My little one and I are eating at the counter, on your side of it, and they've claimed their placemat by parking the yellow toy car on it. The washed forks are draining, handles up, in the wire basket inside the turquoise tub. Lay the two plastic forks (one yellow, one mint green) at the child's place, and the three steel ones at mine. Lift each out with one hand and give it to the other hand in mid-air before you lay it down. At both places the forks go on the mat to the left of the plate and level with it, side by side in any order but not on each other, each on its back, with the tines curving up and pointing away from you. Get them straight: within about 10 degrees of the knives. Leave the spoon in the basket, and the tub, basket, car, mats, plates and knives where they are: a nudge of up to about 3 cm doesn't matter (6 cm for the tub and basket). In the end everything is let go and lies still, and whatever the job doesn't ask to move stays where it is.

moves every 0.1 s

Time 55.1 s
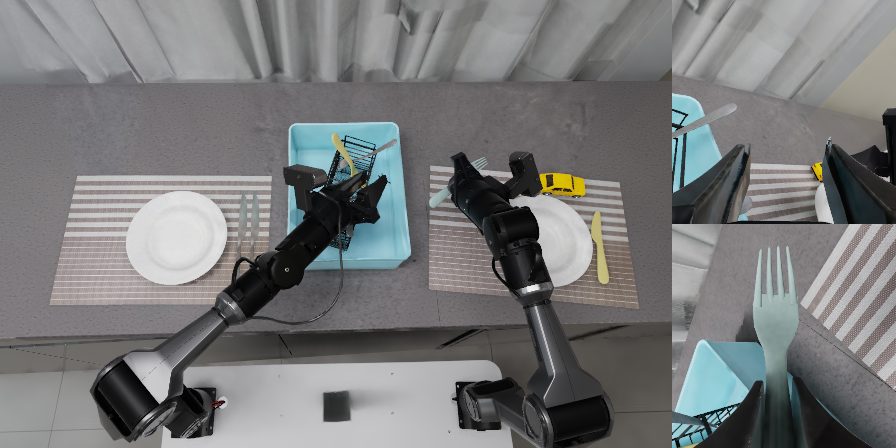C568 R562697350493573568543564436014 L523680344567516573565440453040

R523535483493477474490 L471508510503506521495
R523535483493477475490 L472509510501505521500
R522536482493476476490 L471508510499503521500
R522536482492476477490 L469509513499501521500
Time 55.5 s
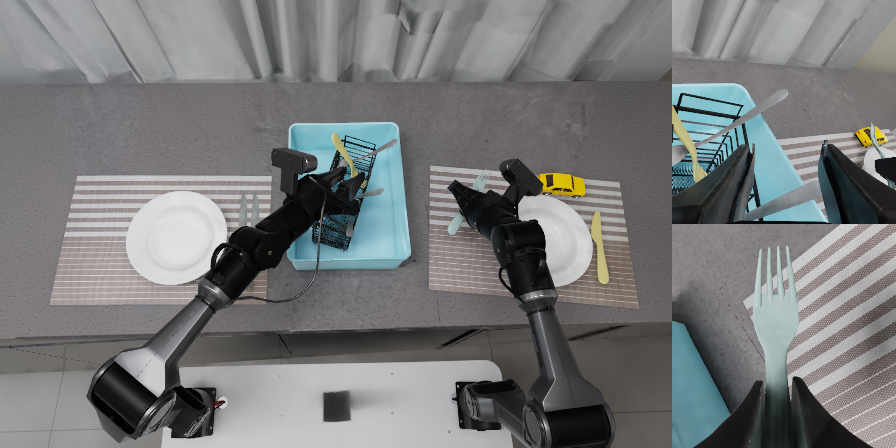C568 R571710344499579561578539451014 L513686349565534568575456450036

R523537482491475479490 L468509516498498521500
R523537481491475480490 L467510518498496520500
R521536481491476482490 L467506518498494519500
R520535481491477483490 L467503519499493518500
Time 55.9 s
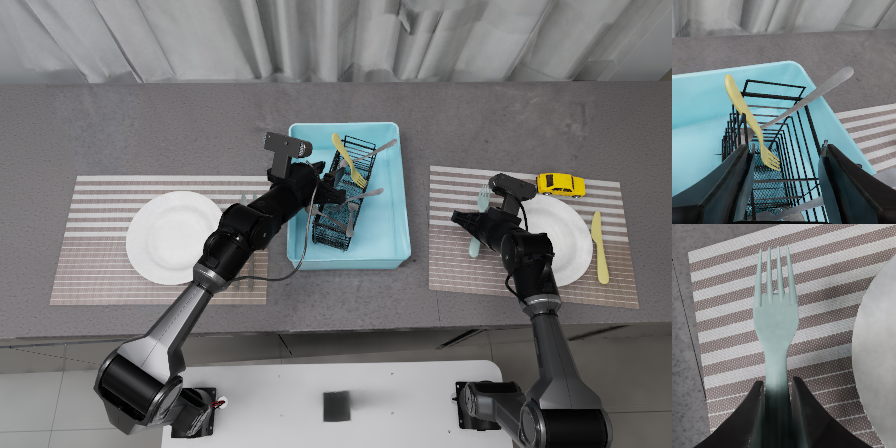C568 R580721338503584554596513474014 L504692355553552567584471455036

R514527485493482488490 L473497515500493514500
R510521488494487492490 L478494512502494511500
R503513492496493497490 L485492506503496506500
R499508495497497501490 L489490503503498503500
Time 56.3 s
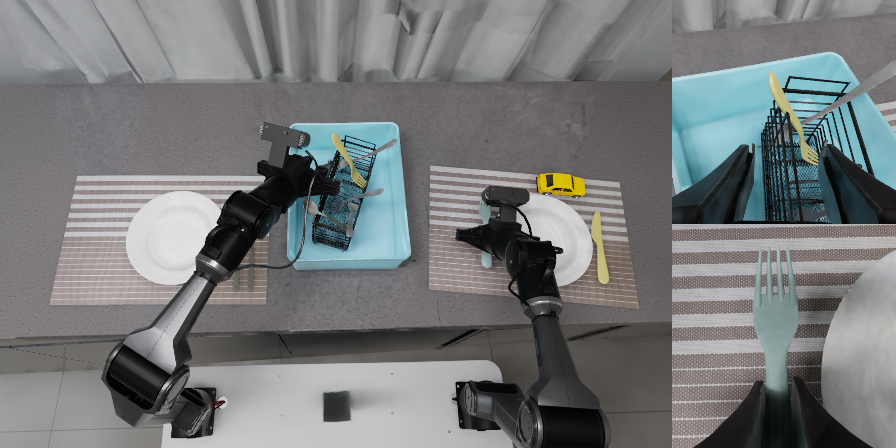C568 R584727336505585552599500489014 L499694359544558568589479460036

R498505496497500503490 L492489501504499502500
R497504496497501503490 L492488501504499502500
R497505496497502503490 L493488500504499501500
R497505496497502504490 L493488500504499501500
R496504496497502504490 L493488500504500501500
R496505496497502504490 L493488500504500501500
R497505496497502503490 L493488500504500502500
R497505496497502504490 L493488500504500502500
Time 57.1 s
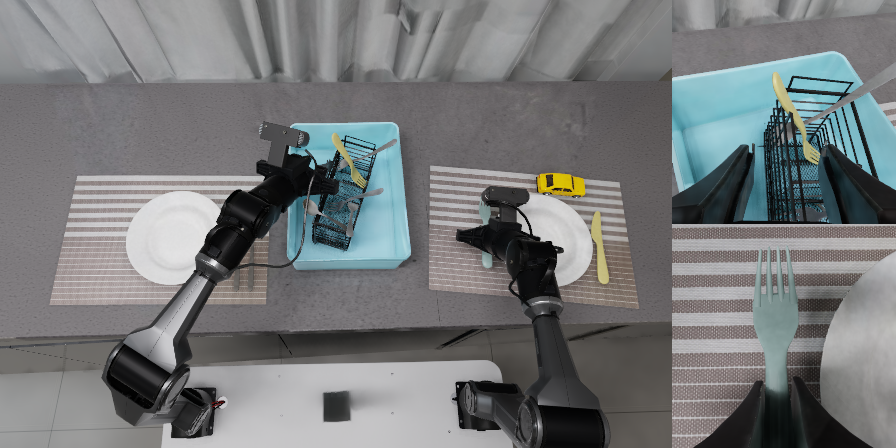C568 R584727336505585552600500490014 L498694359544559568590479461036

R496505496497502504490 L494488500504500501500
R496504496497502504490 L494488500504500501500
R497505496497502503490 L493488500505500501500
R495510497497502504490 L495488506500500499500
R493515498497502505490 L496489512496500497500
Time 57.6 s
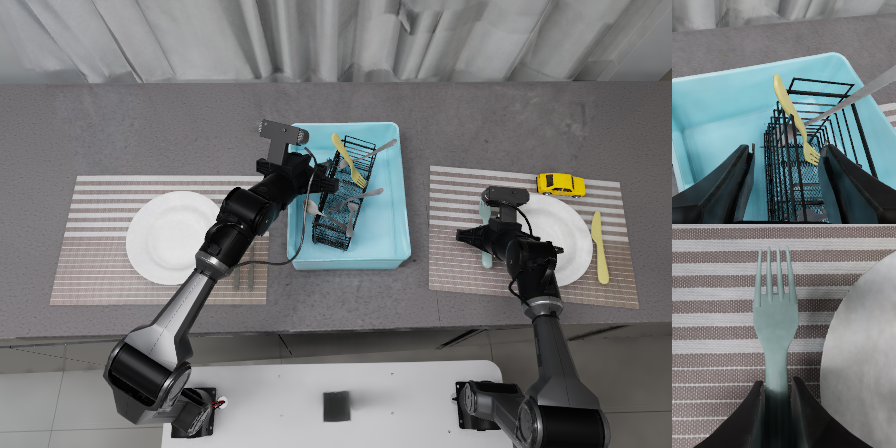C568 R584727336505585552600500490014 L498694360544560567589477461036

R491524500497503505490 L501489519490504492500
R489532501496503506490 L505490523486508488500
R490532500496503505490 L509491523489511487500
R493528498496503505490 L512491519492512488500
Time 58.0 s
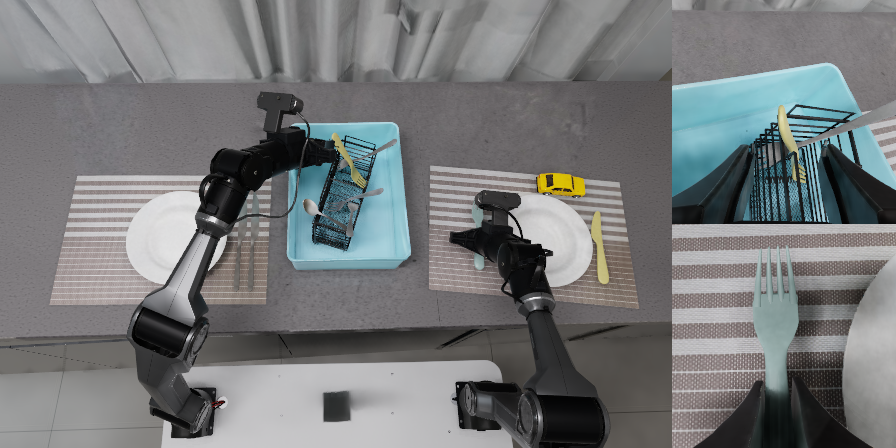C568 R582734337504585552599502489014 L501695371556563554583460461036

R495521497497503504490 L514493512497509492500
R496518497497503503490 L515494507500506495500
R496514496497503504490 L514493503502503497495
R497512496496502503490 L514491501503502498495
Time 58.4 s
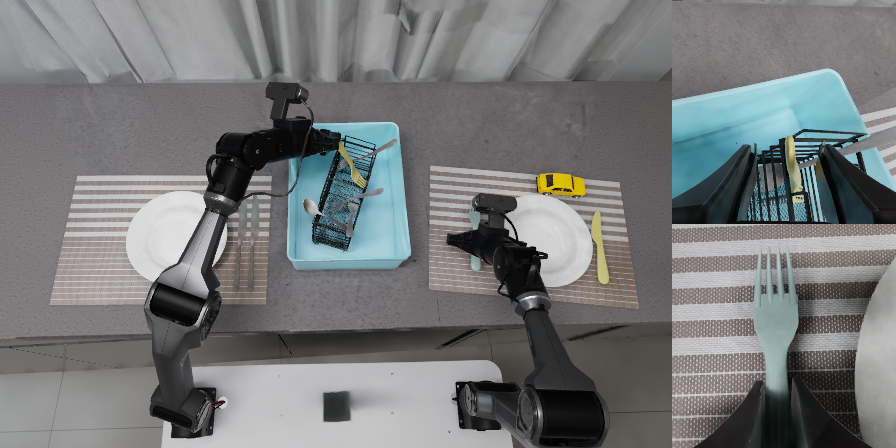C568 R582737337504585552599503488014 L505701377560563549580455460032

R497510495496502503490 L512486498504502497495
R497510495496502503490 L510482496504502497500
R497509495496502503514 L506479495504501497486
R497508495496502503512 L505477494505501497488
